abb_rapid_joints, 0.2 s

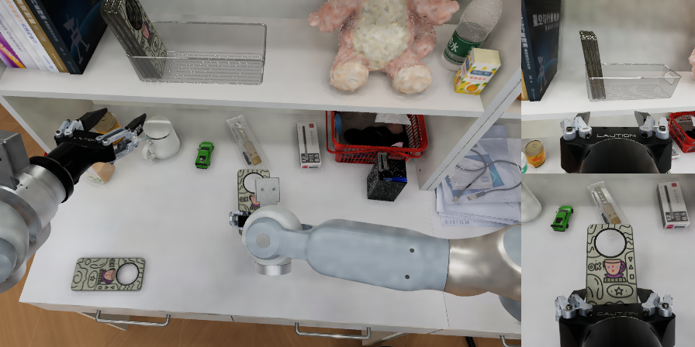R joints 11 64 -73 101 132 -6 63, 512 23 93, 47 15 -87, 13 -99 -10, 80. L joints 22 -7 9 -132 -109 21 -41, 540 241 417, 90 -19 -39, -16 -98 10, 73. Camera 170 -18 922, 48 4 -88, 8 -100 0
T_ROB_R: MoveAbsJ [11.1,64.5,-73.1,101.0,131.8,-6.4,62.6], vmax, fine, tool0;
T_ROB_R: g_MoveTo 79.7;
T_ROB_L: MoveAbsJ [22.0,-6.7,9.1,-131.9,-108.9,21.3,-40.8], vmax, fine, tool0;
T_ROB_L: g_MoveTo 72.5;

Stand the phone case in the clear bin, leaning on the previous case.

T_ROB_R: MoveAbsJ [10.6,61.4,-71.3,105.5,127.7,-7.1,60.8], vmax, fine, tool0;
T_ROB_R: g_MoveTo 68.4;
T_ROB_L: MoveAbsJ [23.6,-4.5,9.3,-132.1,-111.1,18.5,-37.0], vmax, fine, tool0;
T_ROB_L: g_MoveTo 42.3;
